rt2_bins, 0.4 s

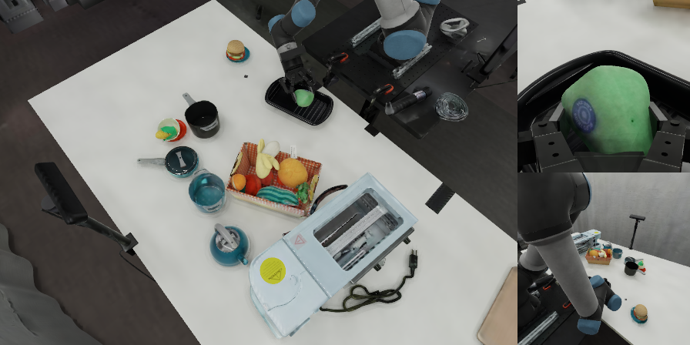R 373 -109 44, 31 85 -43, 90 -41 -15, 55. Camera 1043 380 1018, -30 -33 -89, -74 67 0

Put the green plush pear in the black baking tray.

0 128 128 128 129 128 128 7
